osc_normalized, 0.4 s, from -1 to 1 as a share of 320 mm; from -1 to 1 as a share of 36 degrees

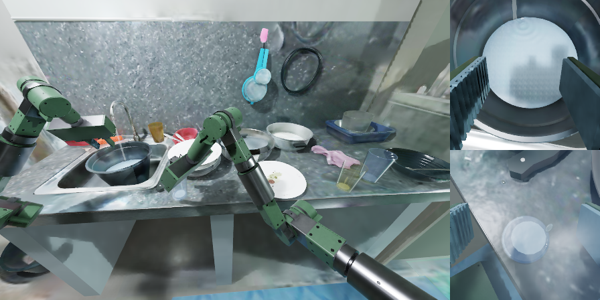R 525 172 85, 29 51 -81, 87 -50 -1, 71. L 666 489 151, 53 13 -84, 24 -97 0, 48. Base. Head 0 31. Camera 134 1 445, 85 1 -52, 1 -100 -1

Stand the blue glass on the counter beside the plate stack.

[0.000, 0.000, -0.021, 0.002, 0.004, -0.002, 0.29, 0.000, 0.000, 0.000, 0.000, 0.000, 0.000, -0.12, 0.000, 0.000, 0.000, 0.000, 0.000]
